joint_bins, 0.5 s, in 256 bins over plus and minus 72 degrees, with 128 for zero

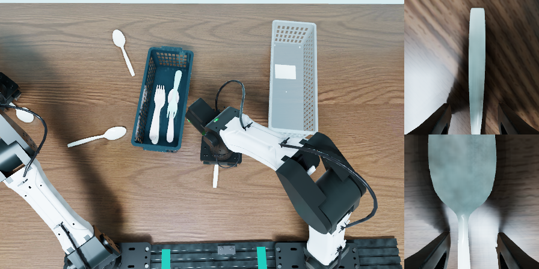R joints 43 114 70 -47 0 47, 254 -22 14, 0 0 -100, -9 -100 0, 38. L joints 36 149 128 -61 -3 -16, 419 578 14, 10 13 -99, 80 -59 0, 39. Camera 14 26 909, 33 0 -95, 0 -100 0

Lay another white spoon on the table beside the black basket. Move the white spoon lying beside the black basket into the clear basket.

128 128 128 128 128 128 97 128 128 129 127 128 128 5
